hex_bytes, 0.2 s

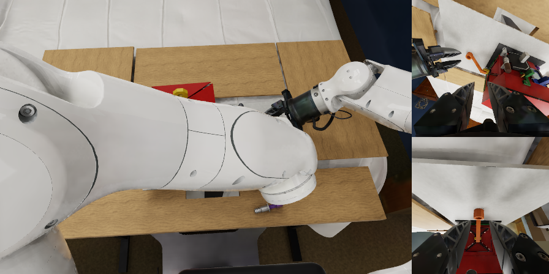R 166 648 353, -72 69 -6, 10 2 -99, 36. L 73 530 277, -8 80 59, -90 19 -39, 25. Camera 735, 0 90 44, 100 0 0

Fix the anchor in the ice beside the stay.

68F7F465E80877667491B95783C83279C9425B1B10
